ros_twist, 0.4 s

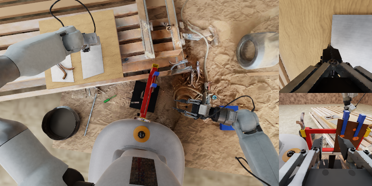R 292 -124 460, 11 97 -21, 99 -11 -1, 32. L 572 364 320, 31 9 -95, -91 -25 -32, 0. Camera 258 37 1233, 8 1 -100, 13 -99 0

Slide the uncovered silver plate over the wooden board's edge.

right_twist: {linear: {x: 0.000, y: 0.000, z: 0.000}, angular: {x: 0.00, y: 0.00, z: 0.00}}
right_gripper: {position: 0.032}
left_twist: {linear: {x: -0.084, y: -0.023, z: 0.001}, angular: {x: 0.00, y: 0.00, z: 0.00}}
left_gripper: {position: 0.000}
